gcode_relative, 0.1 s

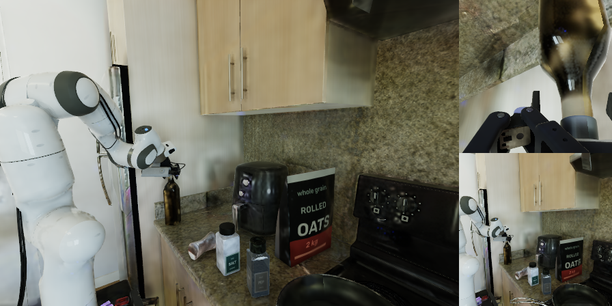R 452 413 256, 49 45 -75, -68 74 0, 66. Camera 25 -647 530, 61 78 -14, 79 -62 -2

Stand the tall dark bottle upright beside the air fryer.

G91 G1 X-0.1 Y0.3 Z-0.4 A0.0 B0.0 C0.0 S65.9
